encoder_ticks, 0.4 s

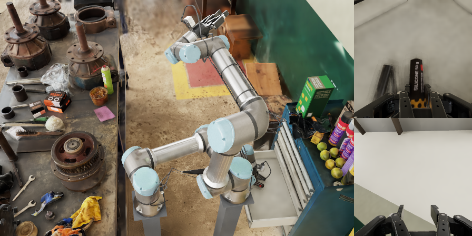R joints 105 -97 84 -50 155 -88, 485 -206 1403, 42 -83 37, -87 -25 43, 56. L joints 17 6 52 -158 -107 -122, 287 -503 230, -23 -25 -94, -74 67 0, 33. Camera -790 202 2138, 67 -10 -73, -15 -99 0
3241,944,3004,1482,3811,1052,56,2247,2115,2638,248,830,665,33

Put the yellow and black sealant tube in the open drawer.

3241,944,3004,1482,3811,1052,56,2248,2124,2627,251,829,666,0
